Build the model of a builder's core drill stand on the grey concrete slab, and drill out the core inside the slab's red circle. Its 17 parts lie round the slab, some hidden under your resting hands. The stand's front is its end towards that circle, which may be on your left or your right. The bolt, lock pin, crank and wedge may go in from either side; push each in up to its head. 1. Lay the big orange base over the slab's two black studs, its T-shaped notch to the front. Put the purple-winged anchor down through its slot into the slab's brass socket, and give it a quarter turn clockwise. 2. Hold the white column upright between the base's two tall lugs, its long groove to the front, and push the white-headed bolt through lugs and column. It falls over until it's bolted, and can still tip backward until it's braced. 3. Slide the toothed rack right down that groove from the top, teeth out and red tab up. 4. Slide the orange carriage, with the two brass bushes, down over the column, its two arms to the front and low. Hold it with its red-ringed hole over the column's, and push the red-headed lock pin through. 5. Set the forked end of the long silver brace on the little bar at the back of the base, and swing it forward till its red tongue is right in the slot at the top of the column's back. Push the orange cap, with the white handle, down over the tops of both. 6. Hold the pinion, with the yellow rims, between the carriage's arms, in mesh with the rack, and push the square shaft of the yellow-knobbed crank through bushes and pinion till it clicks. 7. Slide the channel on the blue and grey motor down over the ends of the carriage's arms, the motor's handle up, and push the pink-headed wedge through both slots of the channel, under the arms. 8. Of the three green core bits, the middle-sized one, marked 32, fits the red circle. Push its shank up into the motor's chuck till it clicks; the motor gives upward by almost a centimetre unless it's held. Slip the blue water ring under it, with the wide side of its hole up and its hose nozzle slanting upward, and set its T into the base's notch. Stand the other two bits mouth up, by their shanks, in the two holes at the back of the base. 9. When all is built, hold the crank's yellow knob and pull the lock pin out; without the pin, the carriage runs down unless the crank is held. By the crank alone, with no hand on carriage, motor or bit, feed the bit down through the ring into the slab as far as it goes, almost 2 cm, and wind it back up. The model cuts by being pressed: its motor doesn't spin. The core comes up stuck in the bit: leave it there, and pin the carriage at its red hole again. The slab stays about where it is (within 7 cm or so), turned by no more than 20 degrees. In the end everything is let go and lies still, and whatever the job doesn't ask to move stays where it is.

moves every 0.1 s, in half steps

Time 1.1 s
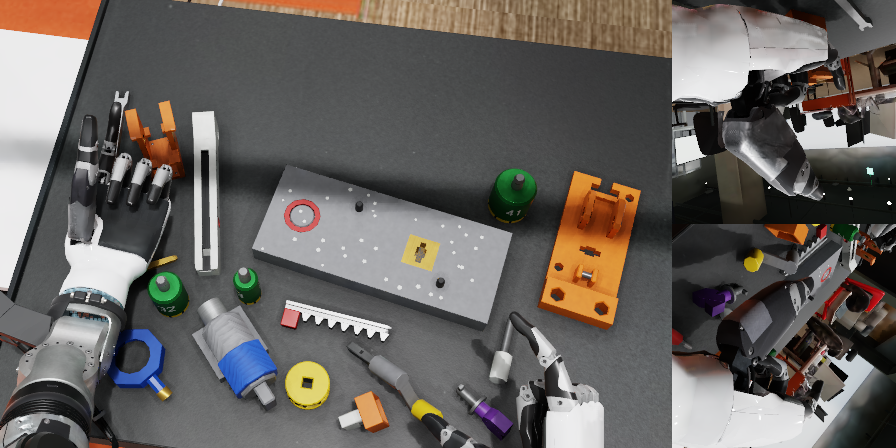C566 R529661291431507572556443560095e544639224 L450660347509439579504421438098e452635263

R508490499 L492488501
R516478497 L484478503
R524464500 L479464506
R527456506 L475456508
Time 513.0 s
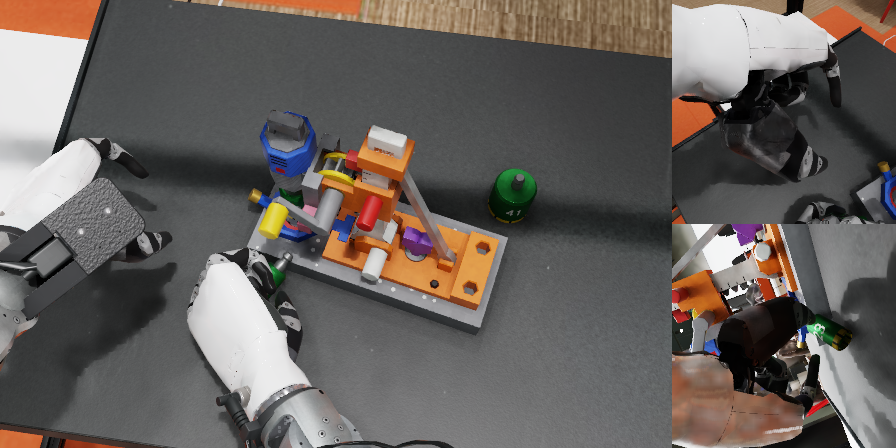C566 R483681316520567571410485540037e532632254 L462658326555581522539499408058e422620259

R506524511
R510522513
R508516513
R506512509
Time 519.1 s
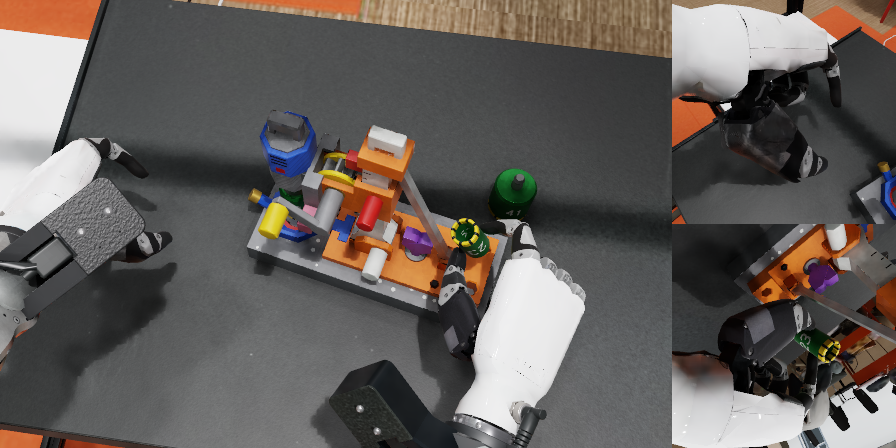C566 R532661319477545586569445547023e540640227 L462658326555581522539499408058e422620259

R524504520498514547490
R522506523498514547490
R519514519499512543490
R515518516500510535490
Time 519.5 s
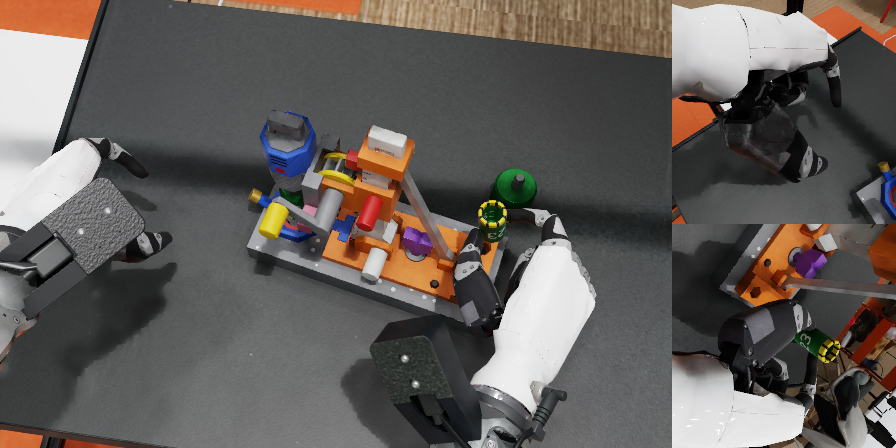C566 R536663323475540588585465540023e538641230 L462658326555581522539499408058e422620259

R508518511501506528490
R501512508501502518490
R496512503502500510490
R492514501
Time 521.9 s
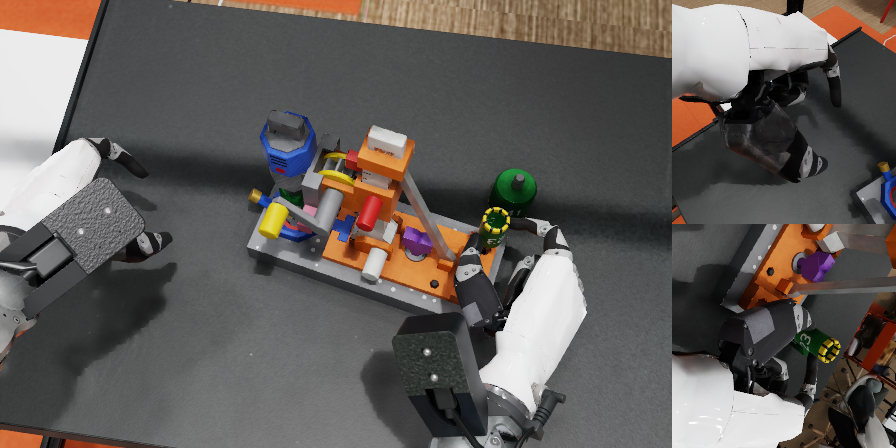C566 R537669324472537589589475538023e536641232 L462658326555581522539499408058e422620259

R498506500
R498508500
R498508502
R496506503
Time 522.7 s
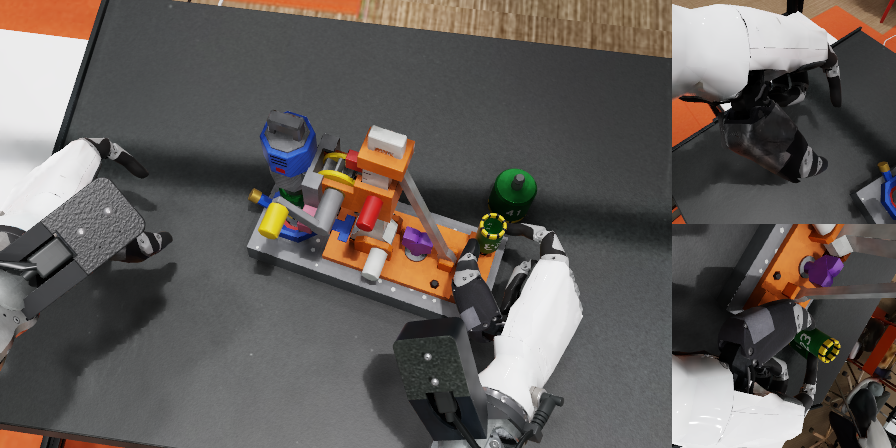C566 R537672324471537588589475539023e535641233 L462658326555581522539499408059e422620259

hold
hold
hold
R500508502
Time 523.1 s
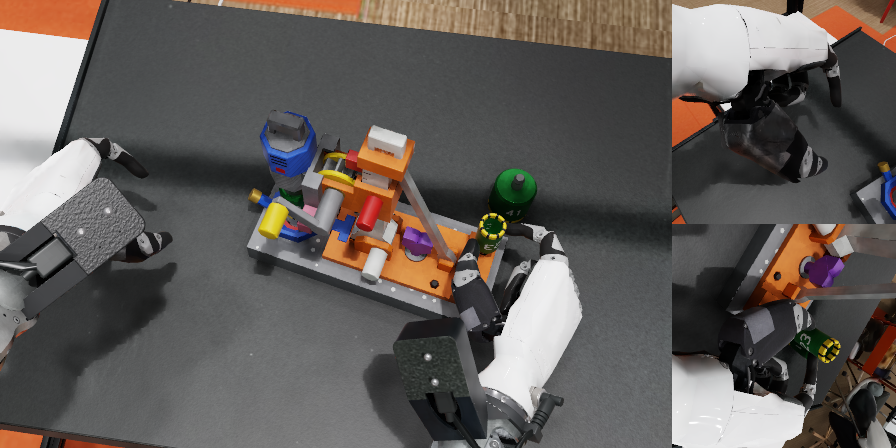C566 R537672324471537588589476539023e535641233 L462658326555581522539499408059e422620259

R500514502
R500516502500502502490
R500514502
R500508502
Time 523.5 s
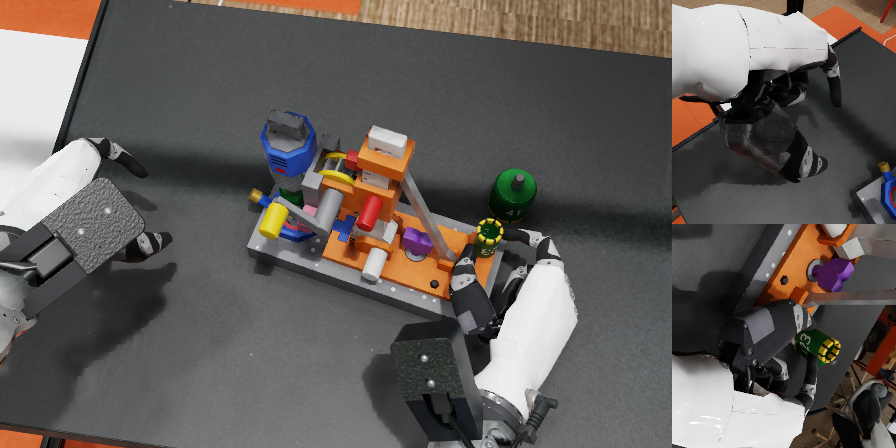C566 R537675324472537588589476539023e534641234 L462658326555581522539499408059e422620259

hold
hold
hold
hold
R500500500500500500514
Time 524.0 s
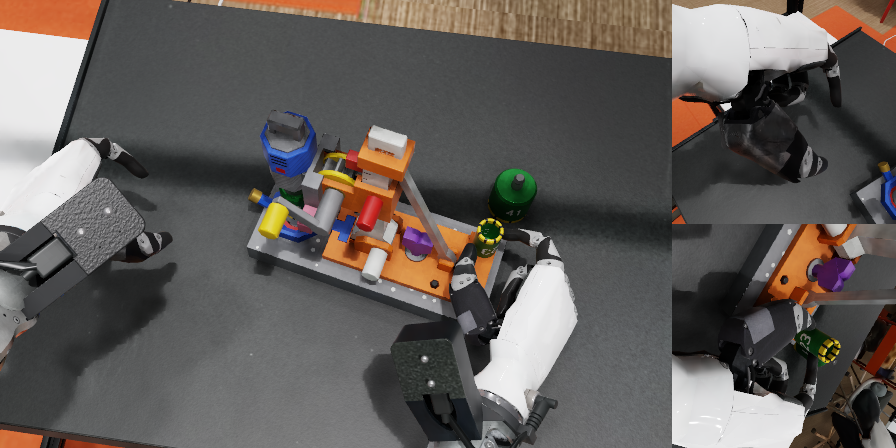C566 R537675324472537589589476538023e534641235 L462658326555581522539499408059e422620259

R500500500500500500510
R500500500500500500508
hold
hold
hold
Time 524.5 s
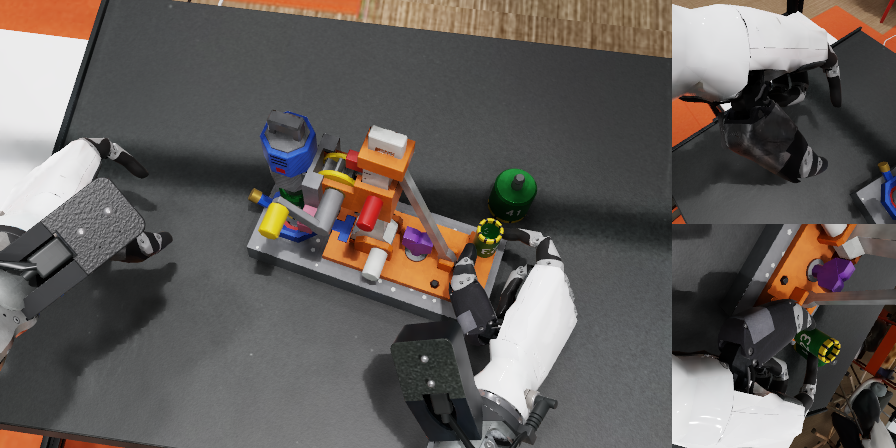C566 R537675324472537589589476538024e534641235 L462658326555581522539499408059e422620259

R502498498500500500515
R501498496500500500515
R504494485500500500509
R506492477
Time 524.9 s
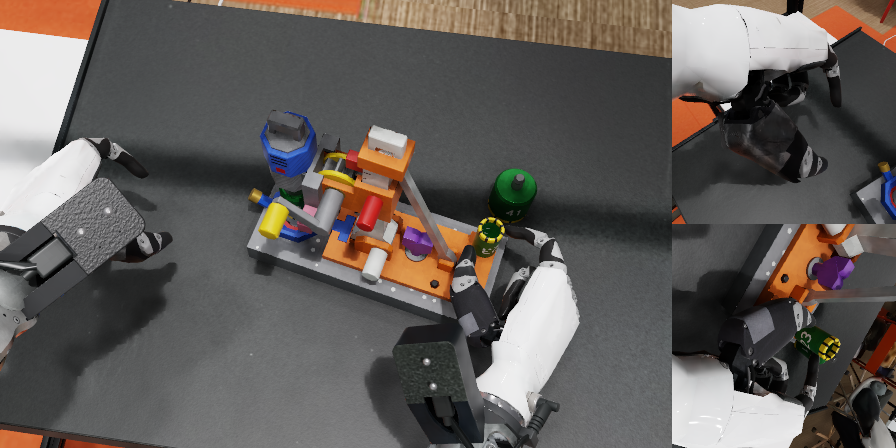C566 R537674323472537589590476538032e534641233 L462658326555581522539499408059e422620259

R508490476
R502492486
R500494488
R502496486
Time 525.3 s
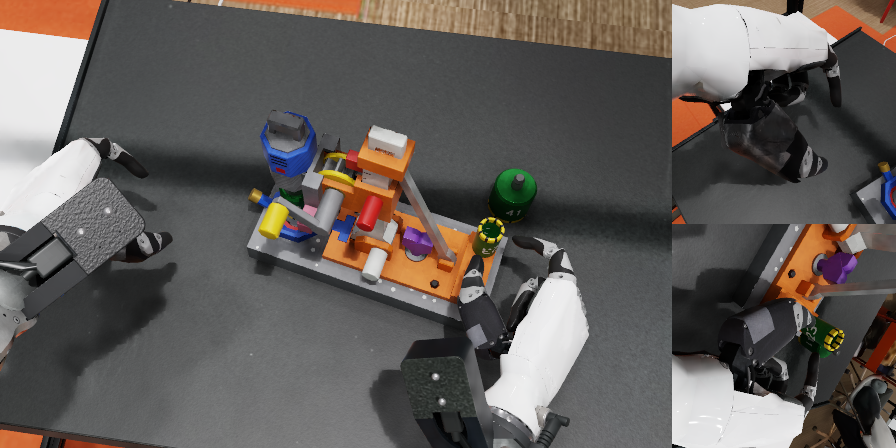C566 R538673320472536589590476537033e536642230 L462658326555581522539499408059e422620259

R501496484
R501494484
R501494484
R500496488
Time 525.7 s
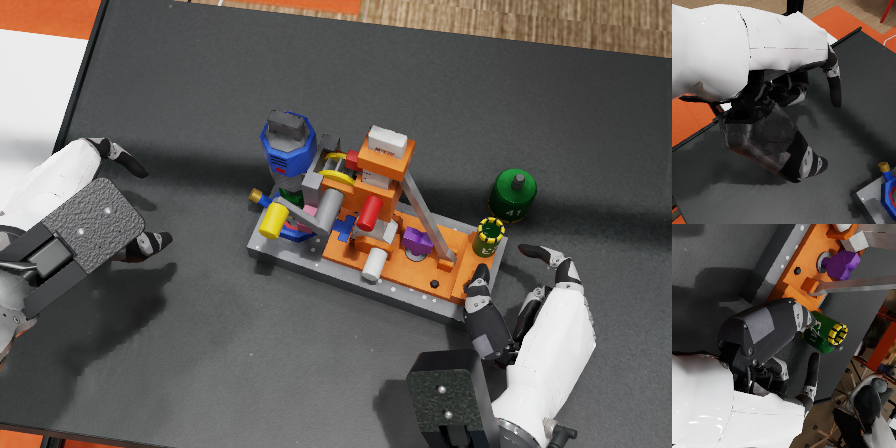C566 R539672318472536589590476537033e537642227 L462658326555581522539499408059e422620259

R499500494
R499502496
R499504496
R499504496
R499504496
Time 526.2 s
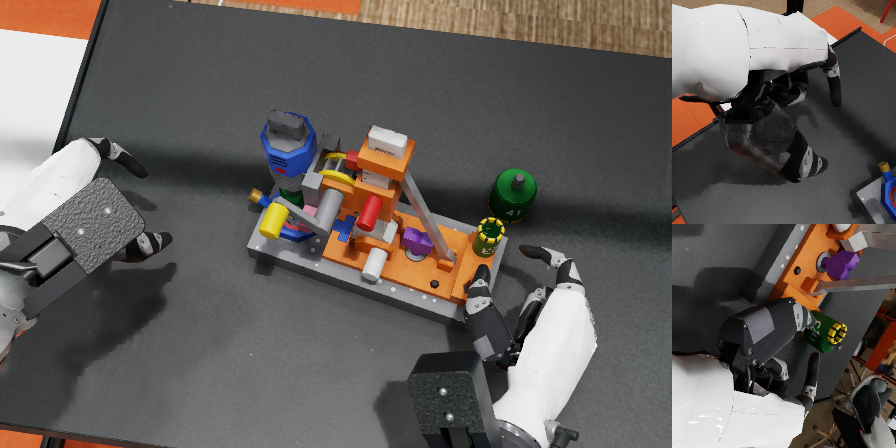C566 R539671318472536589590476538033e537642226 L462658326555581522539499408059e422620259

R499504496
hold
hold
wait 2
R501490504498492486500
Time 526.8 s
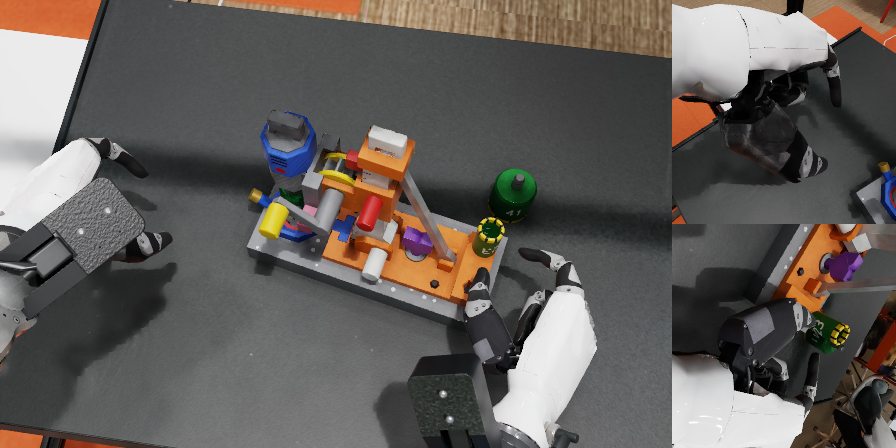C566 R539672317472537589589476538033e537641226 L462658326555581522539499408059e422620259

R504480510495484472500
R504480510492480463500
R501486508490480461500
R501488506488480462489
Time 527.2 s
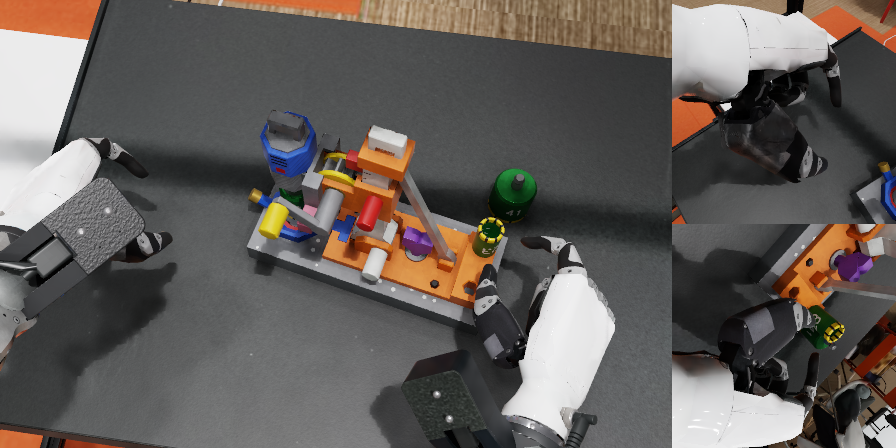C566 R540669318470548583577461550033e543639226 L462658326555581522539499408059e422620259

R505488505488480462489
R505488505488480462500
R507488507490480461500
R508488509490482461500
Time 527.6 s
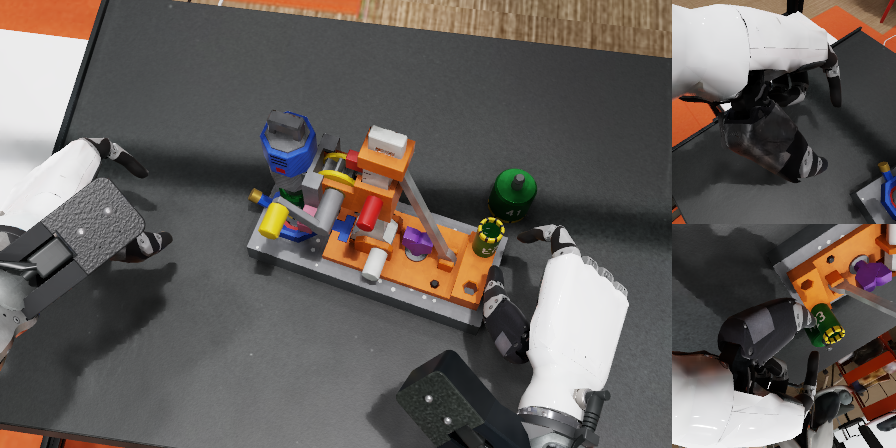C566 R540668318472561574559450564030e549636227 L462658326555581522539499408059e422620259

R510488509489482459500
R510488511489482459500
R512488510489482459500
R512488512491482461500
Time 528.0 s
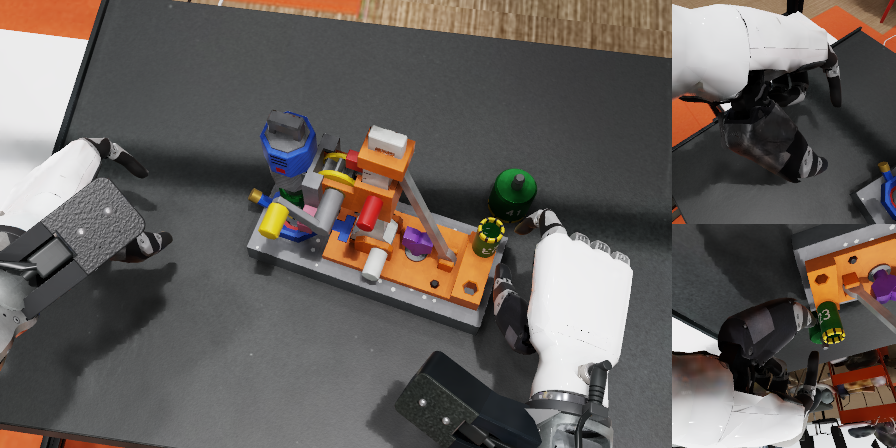C566 R540667319478572566536443574030e554632230 L462658326555581522539499408059e422620259

R512488514491482461500
R515488516493482459500
R515488516493484459500
R515488518493484459500
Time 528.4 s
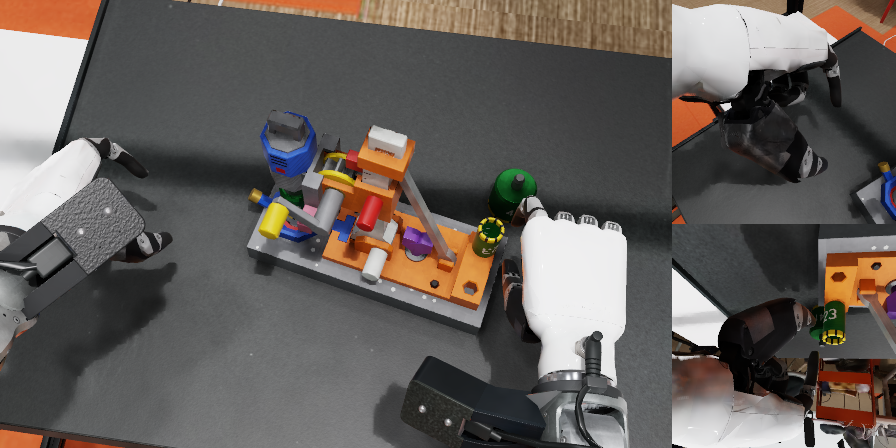C566 R541667321488580559512442581030e557628233 L462658326555581522539499408059e422620259

R515486520493484459500
R518486521495484458500
R520488523495484458500
R518490523495484458500
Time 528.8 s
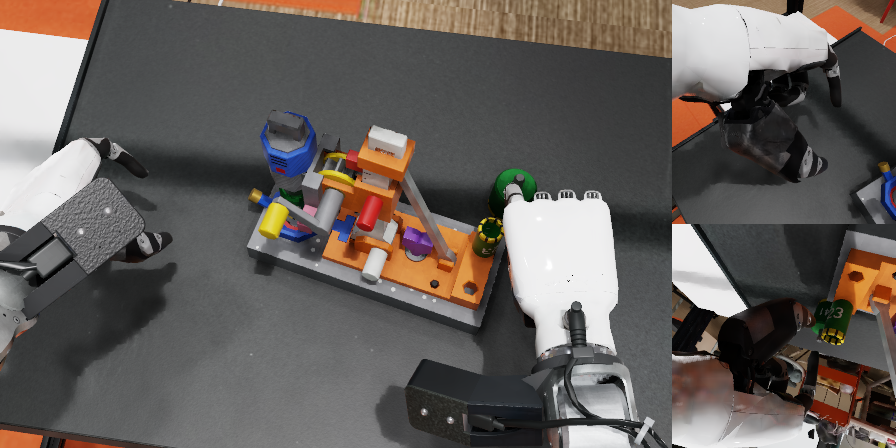C566 R540666323500584554488447584030e559624238 L462658326555581522539499408059e422620259

R518488525495482458500
R516488526495482458500
R519488527497482458500
R517488530497482460500
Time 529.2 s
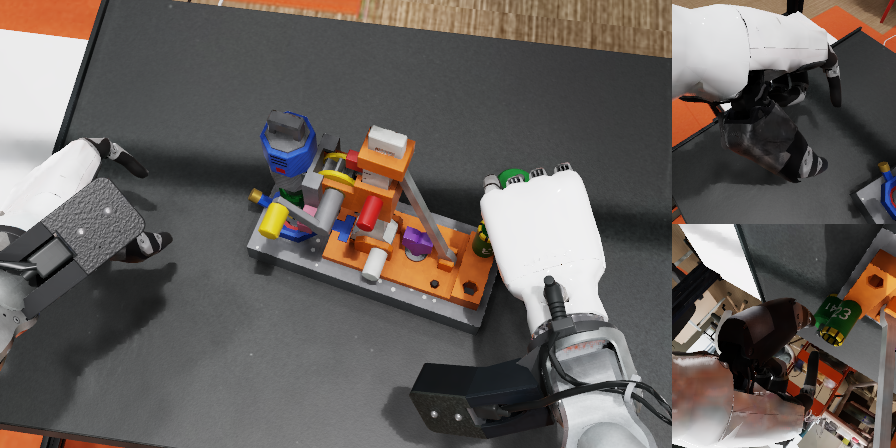C566 R540666326512585551464456582030e560620243 L462658326555581522539499408059e422620259

R517488530497482460500
R517488532497482460500
R519488531497482458500
R520488533497484458500
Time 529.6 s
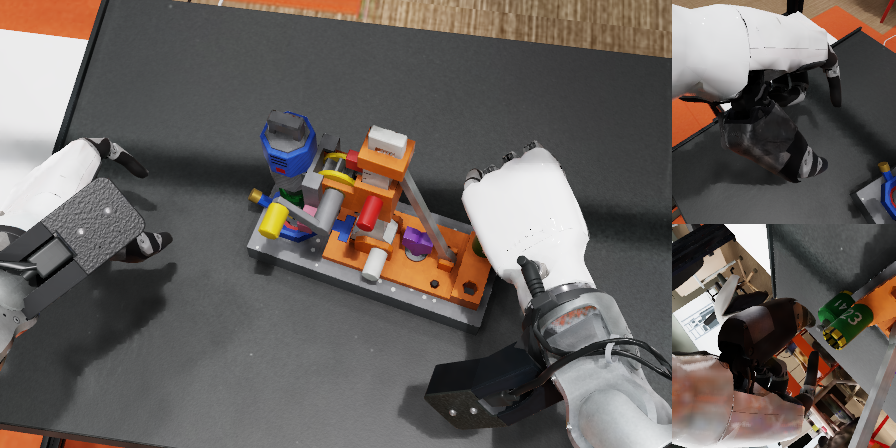C566 R540666329525583550443471577030e559617248 L462658326555581522539499408059e422620259

R516490534497484460500
R516492534498482462500
R518494536500482462500
R520498537500484464500
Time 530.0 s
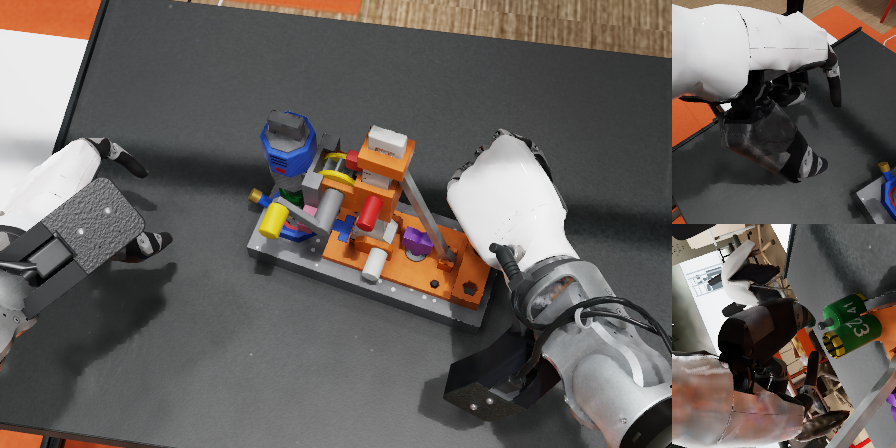C566 R540668333536577552427489568030e557614253 L462658326555581522539499408059e422620259

R516500536501486469500
R522498535502492475500
R521490527504498485500
R520488525505502493500
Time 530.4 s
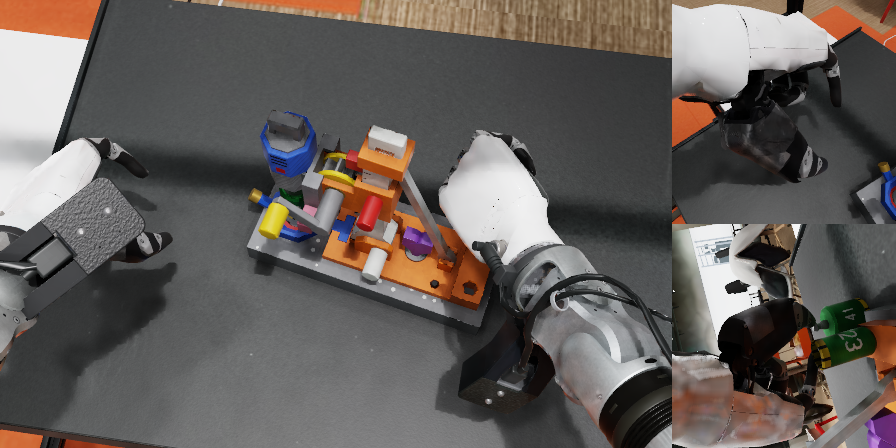C566 R541672335542573553421501562030e553614257 L462658326555581522539499408059e422620259

R518486525508504499500
R519488527508504499500
R521486527508504499500
R520488525506504499500
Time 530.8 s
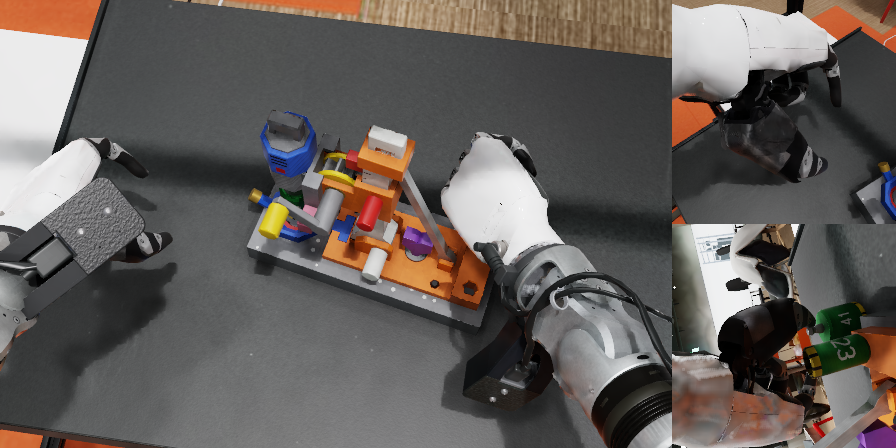C566 R542674336543573554421502561030e552616258 L462658326555581522539499408059e422620259

R518484523506506501500
R514478522508506501500
R513474520508506501500
R511474520508506501500
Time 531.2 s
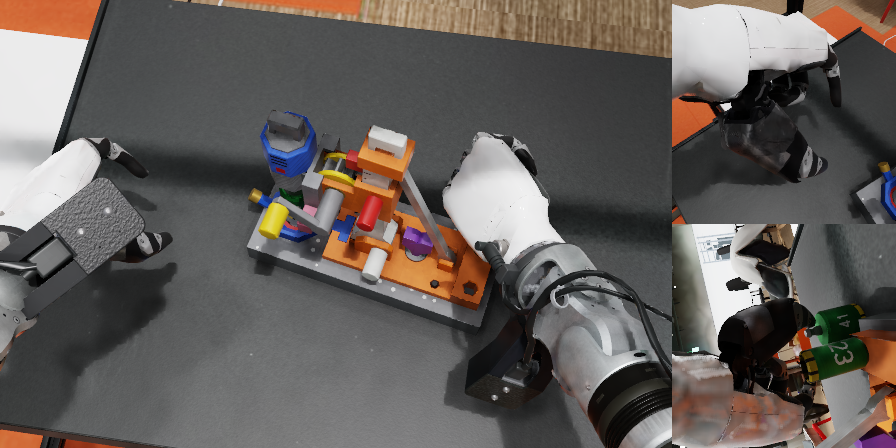C566 R542675336543572554421502561030e551616258 L462658326555581522539499408059e422620259

R513476518506506501500
R513476520506506501500
R511480516507504503500
R508486511505504503500
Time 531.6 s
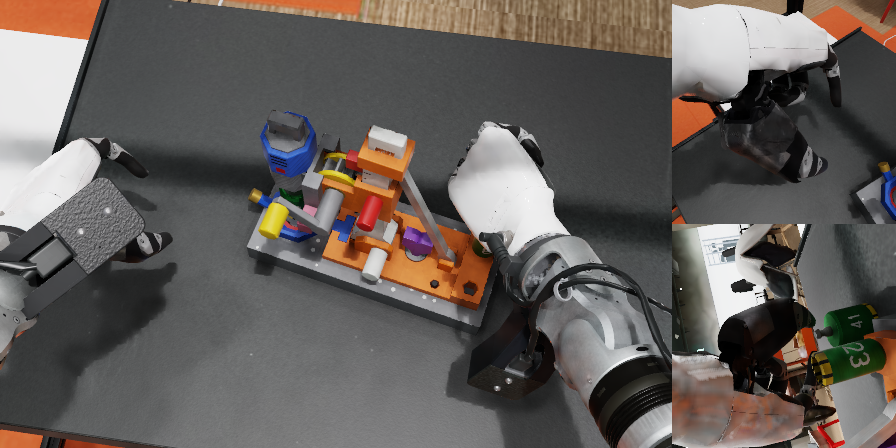C566 R543672338544571555422501562030e550616259 L462658326555581522539499408059e422620259

R503490506
R500494502
R500498502
hold
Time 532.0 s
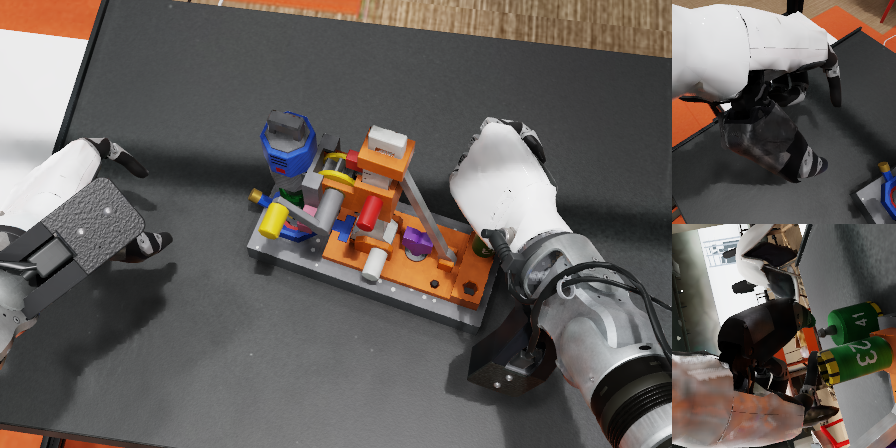C566 R544672339544571555422500563030e551615259 L462658326555581522539499408059e422620259

hold
hold
hold
hold
R501510504
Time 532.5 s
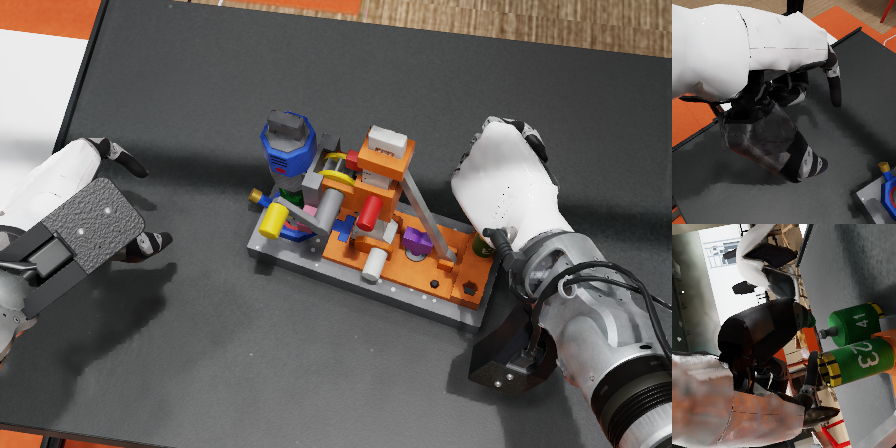C566 R544672339544571555422499563029e550616259 L462658326555581522539499408059e422620259

R505522507
R510526509
R517524505
R514520502
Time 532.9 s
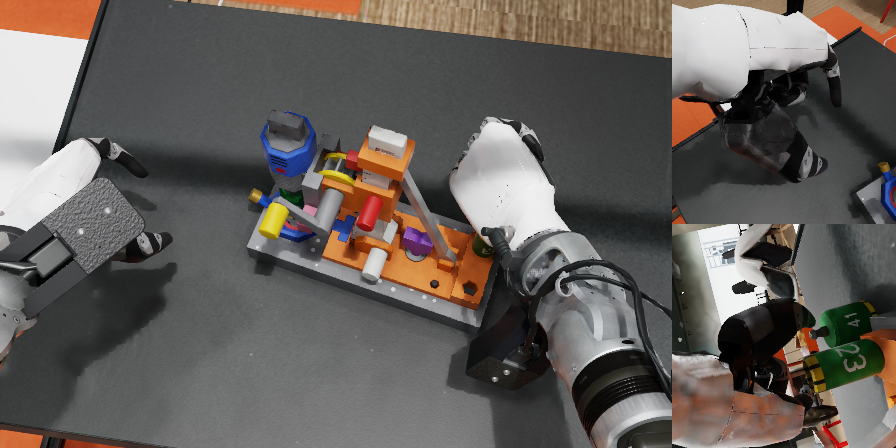C566 R544675341543571556422498563029e546618260 L462658326555581522539499408059e422620259

R510516500
R508510499
R508506497
R506508499498498498484
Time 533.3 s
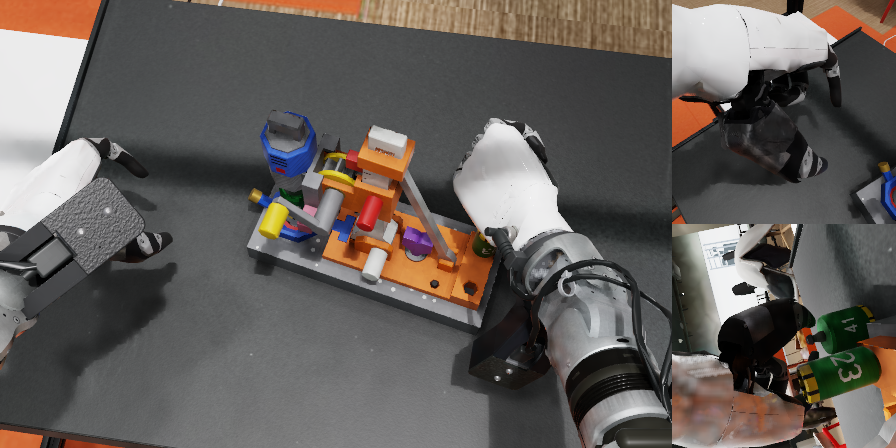C566 R545676341543571556422498563025e544619261 L462658326555581522539499408059e422620259

R506510501498498498484
R508510501498500498483
R510508496497500496490
R507506495497500496495
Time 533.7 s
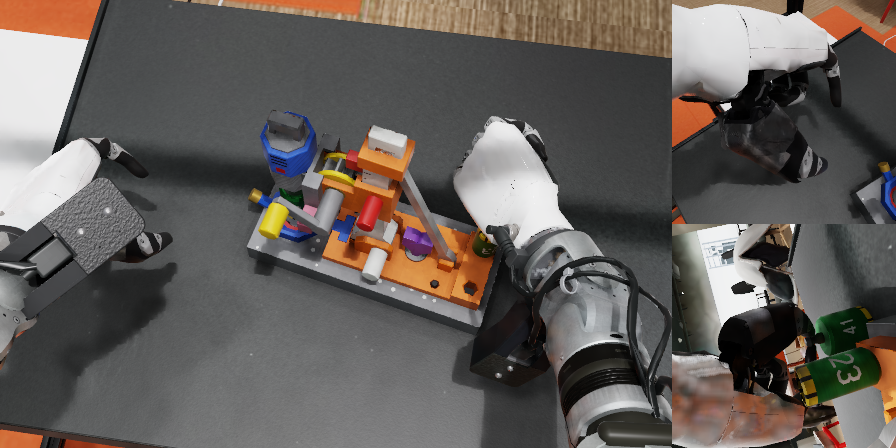C566 R545676342543571556422498563010e541619262 L462658326555581522539499408059e422620259

R503506495497498496495
R505506495497500496495
R505488495
R501470496
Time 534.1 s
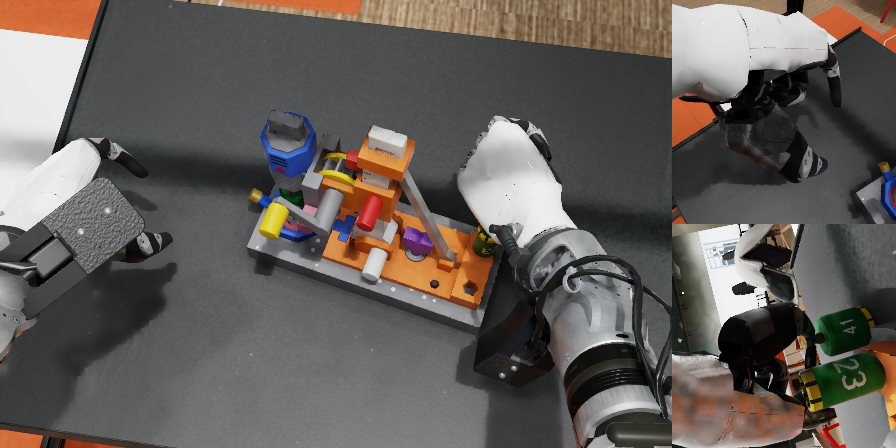C566 R547675341545571555423500563010e543618262 L462658326555581522539499408059e422620259

R495456497500498500495
R480452501
R482464503
R487480504
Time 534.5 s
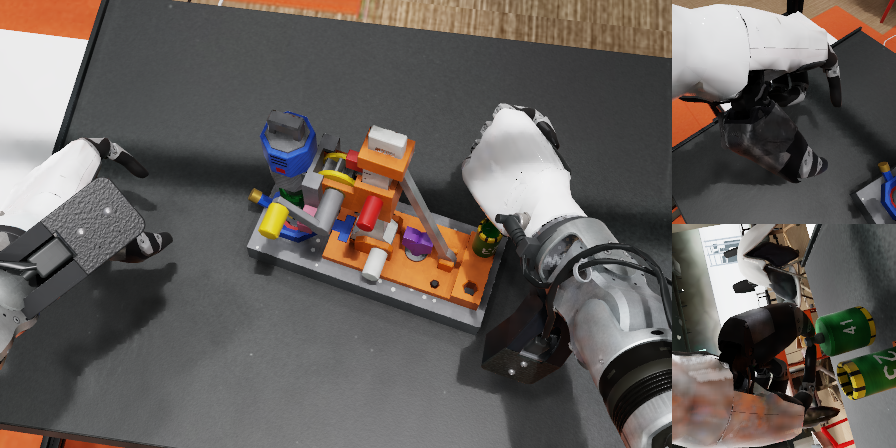C566 R546670341544571555422500562010e550614260 L462658326555581522539499408059e422620259

R492490503
R499492504
R499492504
R501492504
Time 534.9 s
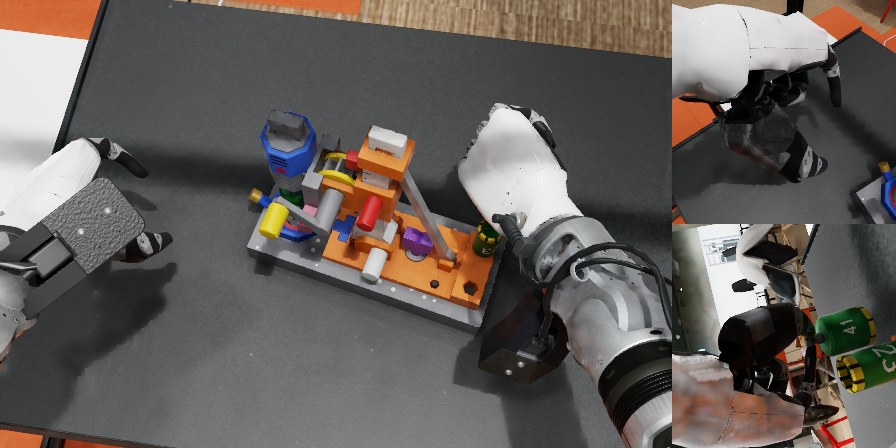C566 R545669341544571555421500562010e550614260 L462658326555581522539499408059e422620259

R501492504
R501496504
R500496502
hold
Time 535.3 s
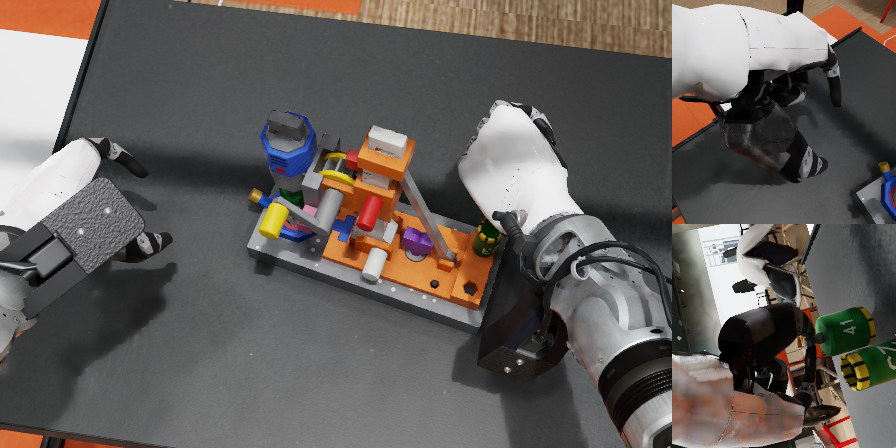C566 R545669341543571556422499562010e550614260 L462658326555581522539499408059e422620259

hold
hold
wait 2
R515480495 L516484497509512505500
R531462491 L530466495518524509500
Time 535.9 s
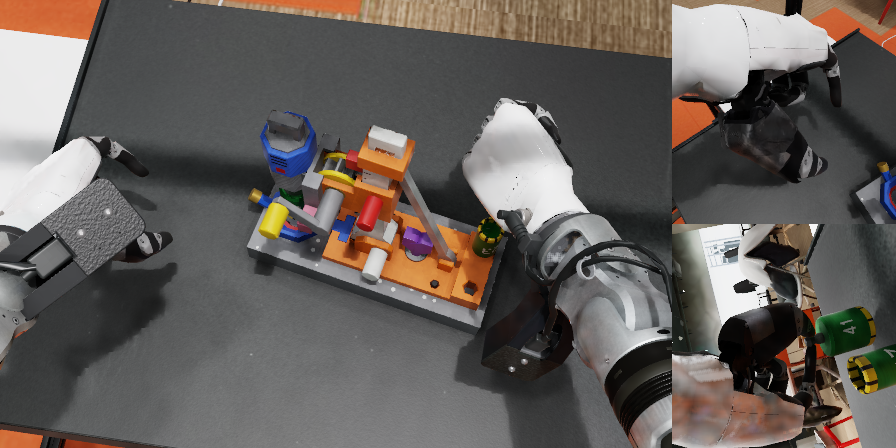C566 R547666341544570556422499563010e552612259 L463657326554581522536502407059e422620259

R536446482499500508495 L546462486522536513500
R527446477499500516495 L553464479522538513500
R512454472499502531495 L557470474522540513500
R495462472499504541495 L556470472520540513500
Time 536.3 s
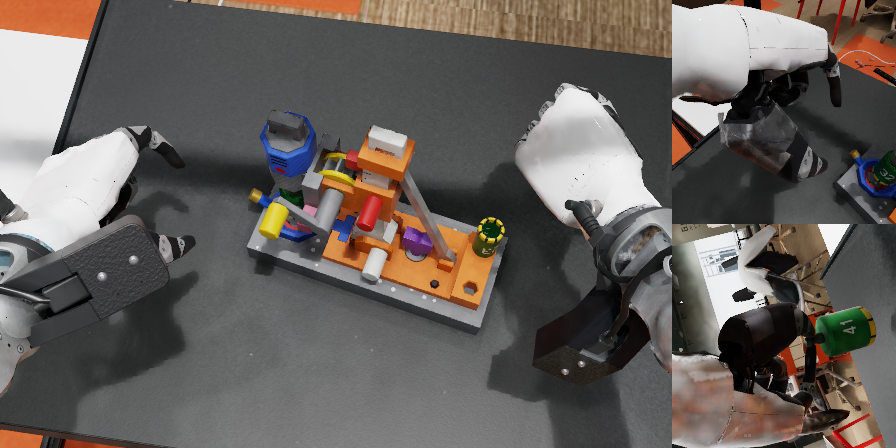C566 R554657337539574554424492565010e559606254 L471651323553582521515516402059e420616259

R484472474500506549496 L554472473521540515500
R483480472500508551496 L554472471521538515500
R481484473502508550496 L554474469523538514500
R482482475502508550496 L554474469523538514500
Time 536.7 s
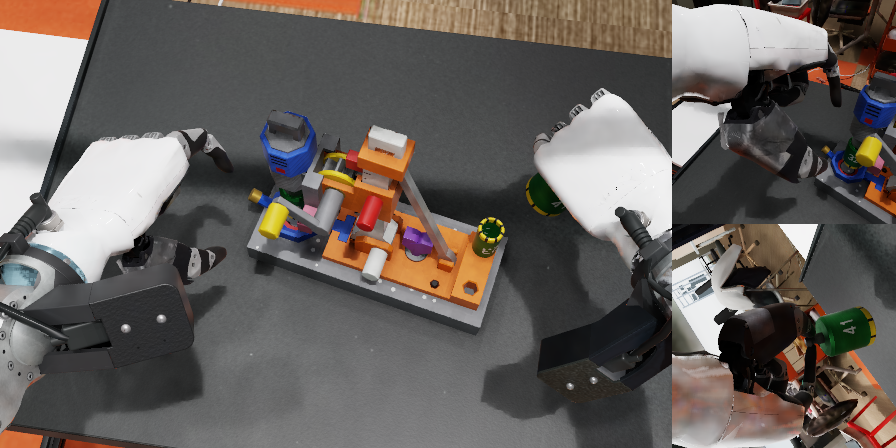C566 R553654332520583553433472569010e563605248 L480646318551584520491529405059e419612261

R478482477502508550496 L552476469523538514500
R478484475502508550496 L552476469521538515500
R478486475502508550496 L549476467521538515500
R478486475502508550496 L549476467523536516500
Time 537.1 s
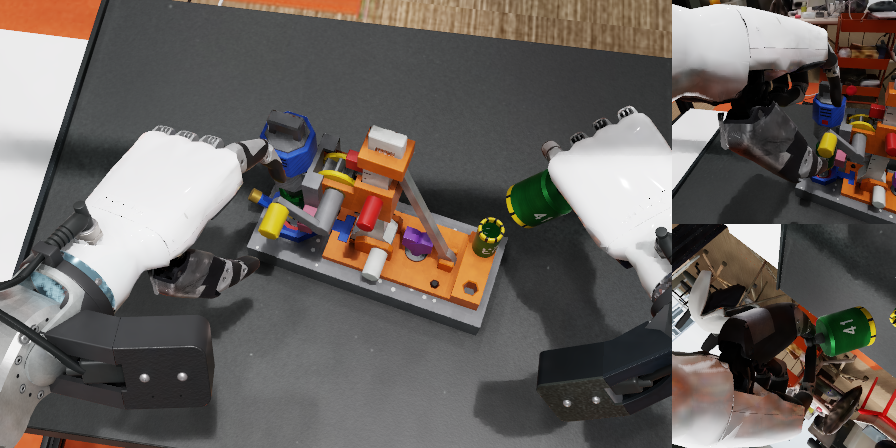C566 R550653328500585552447456573009e566606244 L489640314549585520468539414059e420609263

R476488478502508550496 L549478467523536516500
R478488475502508550496 L549480467523536516500
R476490476502508550496 L549480467523536516500
R476490476504508550496 L549480466523534516500
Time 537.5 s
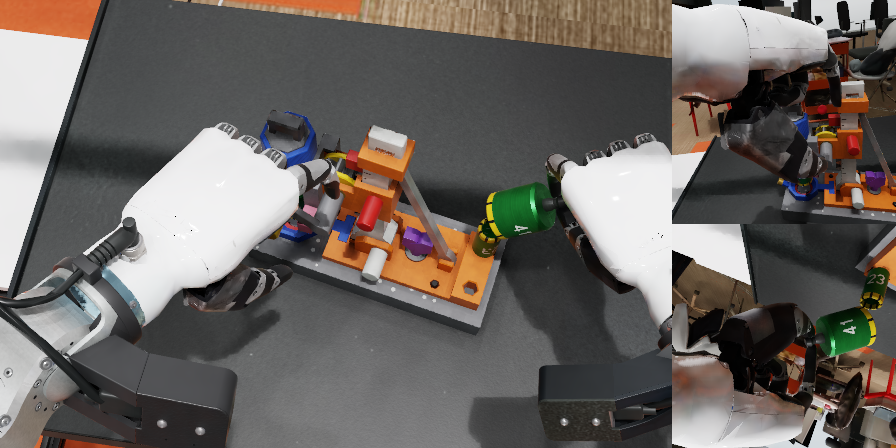C566 R546652323480582553466444575009e567608240 L497635309545586523447547429059e422607266

R474492476504508550496 L549480466525534516500
R475492474504508550496 L549482466525534516500
R473494474503508552496 L549486467525534516500e524504522
R469494473503508552496 L552488469525532516500e528506524
